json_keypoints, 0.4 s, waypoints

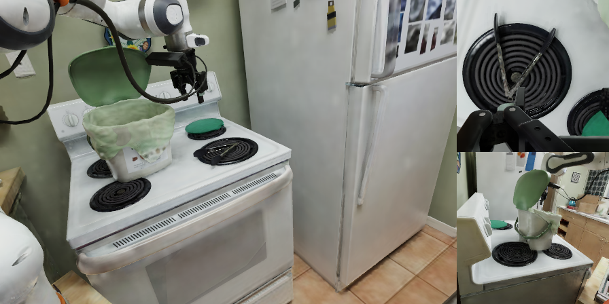R 637 134 231, 9 6 -99, 5 100 6, 73. Camera 8 -480 434, 71 56 -43, 56 -82 -13
{"arm": {"points": [626.7, 127.2, 350.6, 635.4, 87.9, 228.4, 639.6, 180.5, 234.2]}}

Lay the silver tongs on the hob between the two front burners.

{"arm": {"points": [669.8, 98.6, 304.8, 665.2, 52.5, 183.5, 681.8, 150.2, 186.2]}}
